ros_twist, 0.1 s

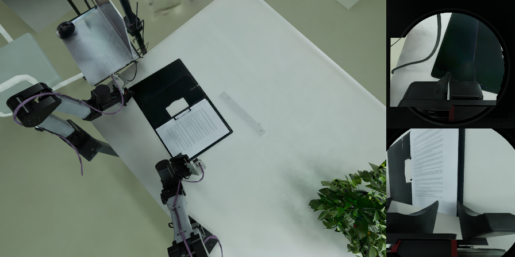R 226 -117 43, 77 8 -63, -29 -84 -46, 49. L 339 295 22, 89 -12 -44, -10 -99 7, 0. Camera 191 -198 1015, 18 13 -98, 60 -80 0

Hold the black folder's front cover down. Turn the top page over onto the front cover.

right_twist: {linear: {x: 0.003, y: 0.005, z: -0.004}, angular: {x: 0.00, y: 0.00, z: 0.00}}
right_gripper: {position: 0.049}
left_twist: {linear: {x: -0.003, y: 0.001, z: -0.005}, angular: {x: 0.00, y: 0.00, z: 0.00}}
left_gripper: {position: 0.000}
